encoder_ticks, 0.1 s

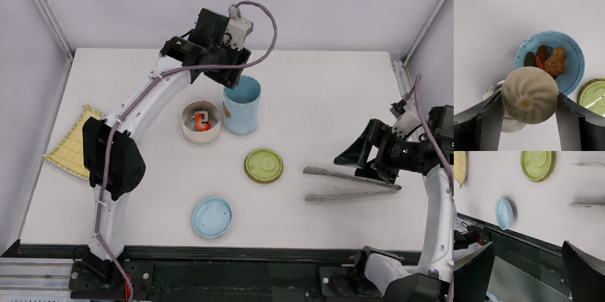R joints -18 61 64 -69 -43 4, 207 -247 234, 50 56 -66, -1 -76 -65, 71. L joints -30 120 121 -44 4 4, 471 24 228, 61 -41 -68, -57 -82 -2, 50. Camera -175 13 945, 50 2 -87, 2 -100 0
1847,2737,2774,1265,1555,2095,71,1702,3411,3427,1542,2088,2089,50

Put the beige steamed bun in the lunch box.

1799,2733,2778,1163,1498,2007,71,1680,3469,3485,1528,2067,2057,47
